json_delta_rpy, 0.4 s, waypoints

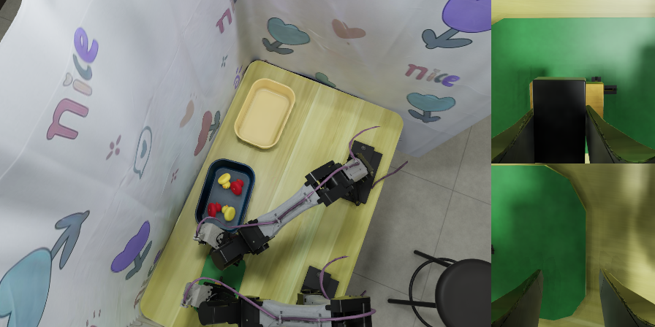R 296 189 40, 43 25 -87, 9 -97 -23, 38. L 284 319 80, 60 4 -80, 11 -99 4, 31. Camera 234 183 1348, 9 -22 -97, -93 -38 0

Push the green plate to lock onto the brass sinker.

{"right": {"position": {"x": -3.2, "y": -0.5, "z": -3.3}, "rotation": {"roll": -0.1, "pitch": -0.1, "yaw": -0.9}, "grip": 0.43}, "left": {"position": {"x": -2.2, "y": -7.1, "z": -11.3}, "rotation": {"roll": 2.7, "pitch": -2.3, "yaw": 0.2}, "grip": 0.00}}
